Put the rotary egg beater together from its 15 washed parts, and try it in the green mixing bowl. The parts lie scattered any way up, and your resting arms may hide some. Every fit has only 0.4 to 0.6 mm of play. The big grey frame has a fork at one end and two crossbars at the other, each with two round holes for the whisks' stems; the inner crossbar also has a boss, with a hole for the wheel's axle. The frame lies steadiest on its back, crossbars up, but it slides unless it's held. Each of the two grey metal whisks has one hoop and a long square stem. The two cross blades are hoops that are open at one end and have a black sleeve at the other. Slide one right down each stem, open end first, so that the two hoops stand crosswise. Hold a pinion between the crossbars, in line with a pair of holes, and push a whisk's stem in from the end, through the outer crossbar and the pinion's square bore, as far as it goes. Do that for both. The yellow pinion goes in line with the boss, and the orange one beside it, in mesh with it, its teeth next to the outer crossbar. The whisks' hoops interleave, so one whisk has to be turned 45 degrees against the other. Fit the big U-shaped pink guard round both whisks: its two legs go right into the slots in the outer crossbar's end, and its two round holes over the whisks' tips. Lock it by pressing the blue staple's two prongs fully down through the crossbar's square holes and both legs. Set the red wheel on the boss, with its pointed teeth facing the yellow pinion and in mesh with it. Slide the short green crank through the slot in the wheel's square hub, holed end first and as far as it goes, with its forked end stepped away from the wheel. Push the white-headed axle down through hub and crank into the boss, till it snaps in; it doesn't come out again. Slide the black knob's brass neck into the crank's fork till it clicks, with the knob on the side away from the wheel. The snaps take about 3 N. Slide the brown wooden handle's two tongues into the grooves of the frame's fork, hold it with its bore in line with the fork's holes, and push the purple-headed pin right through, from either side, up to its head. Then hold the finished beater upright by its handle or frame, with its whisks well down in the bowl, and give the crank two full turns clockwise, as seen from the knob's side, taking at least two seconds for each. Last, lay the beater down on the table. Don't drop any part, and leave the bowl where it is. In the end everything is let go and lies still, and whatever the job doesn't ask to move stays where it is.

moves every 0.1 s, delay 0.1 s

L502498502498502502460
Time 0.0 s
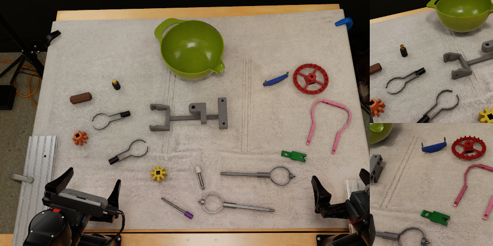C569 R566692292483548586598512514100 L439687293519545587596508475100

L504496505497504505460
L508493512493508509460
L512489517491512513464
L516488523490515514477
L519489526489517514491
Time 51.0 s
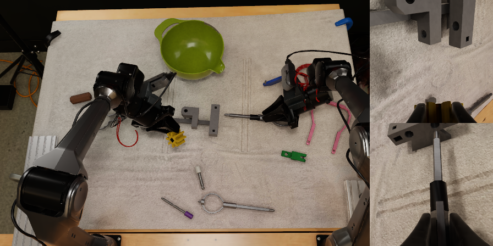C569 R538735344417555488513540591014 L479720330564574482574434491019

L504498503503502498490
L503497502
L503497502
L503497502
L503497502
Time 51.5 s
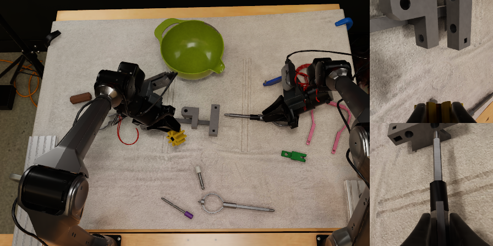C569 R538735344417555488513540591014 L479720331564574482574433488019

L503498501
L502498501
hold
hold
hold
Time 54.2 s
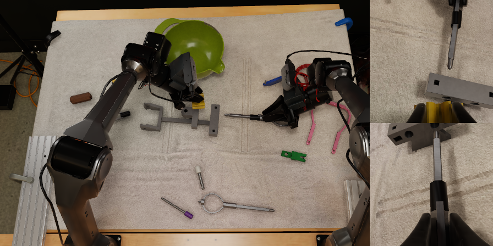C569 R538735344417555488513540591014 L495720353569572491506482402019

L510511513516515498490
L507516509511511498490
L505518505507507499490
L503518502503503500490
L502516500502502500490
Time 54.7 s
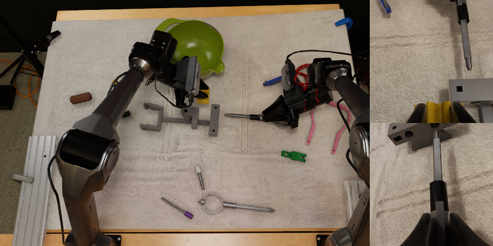C569 R538735344417555488513540591014 L498724357570571493489501401019

L501515498
L500515497
L500515496
L500515496
L500515496497499501490
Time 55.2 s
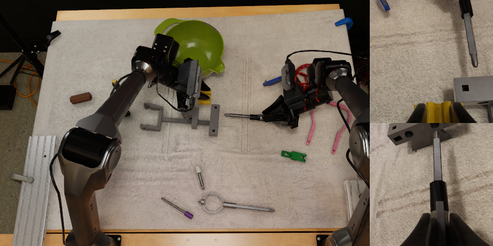C569 R538735344417555488513540591014 L499728358570571493487504401019

L499512496497499501490
L499510497497499501490
L498507497497499501490
L498506497
L498506497
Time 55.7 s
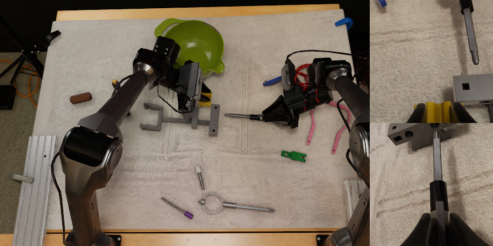C569 R538735344417555488513540591014 L499730358570571493487503401019

L499505497
L499505497
L499504498
L499503498
hold
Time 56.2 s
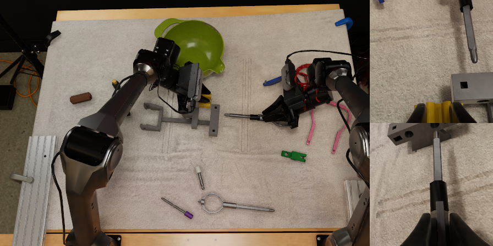C569 R538735344417555488513540591014 L499731357570571492487501401019

hold
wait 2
R498501500 L501500500
R496501499 L501500499
R496501499 L501500498
R497501499 L502500498
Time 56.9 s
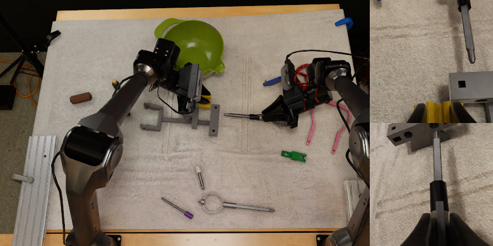C569 R537735344417555488513539591014 L499732356570571491488500401019

R498501498 L502499499
R499501498 L502498500
R499501498 L501497500
R499501498 L501497500
R500500498 L501497500
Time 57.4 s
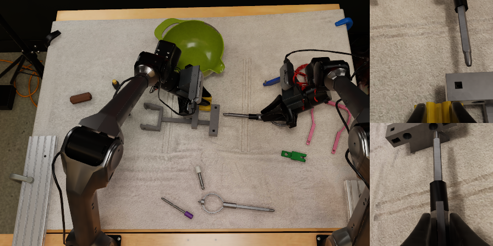C569 R537735344417555488513539591014 L499733356569571491488499401019

R500500498 L502496500
R500500498 L501497499
L501497499
L501497499
L501497499
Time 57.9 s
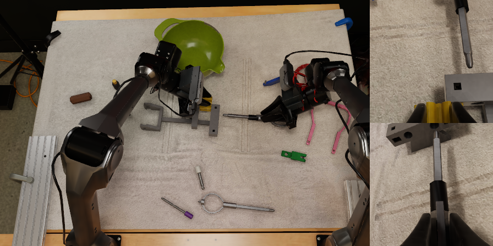C569 R537735344417555488513540591014 L500733355570571491488500401019

L501497499
L501497499
L501497499
L501497499
L500498497
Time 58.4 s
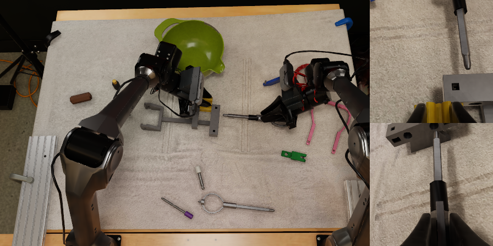C569 R537735344417555488513540591014 L500732355570571491487500401019

L499499496
L499500497
hold
hold
hold
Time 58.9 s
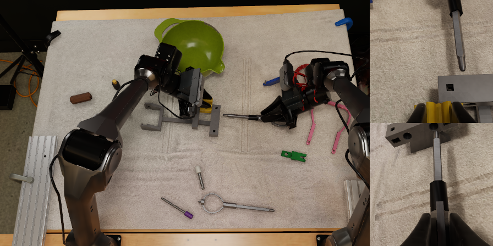C569 R537735344417555488513540591014 L500732353570571491487501401019

R499500499 L499500495
R498499498 L498500491501500501490
R498500498 L499500492
L499500492
L499500493
L499500492
